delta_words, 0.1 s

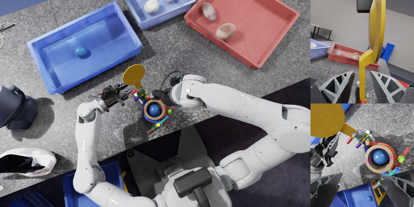R 22 863 231, -41 90 14, 89 43 -14, 64. L -121 985 344, 81 0 58, 55 -34 -76, 25. Camera 1257, 0 97 24, 100 0 0

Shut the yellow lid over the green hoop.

R right 0 tipaway 0 close 1 L right 4 down 2 away 2 tipaway 0 close 1
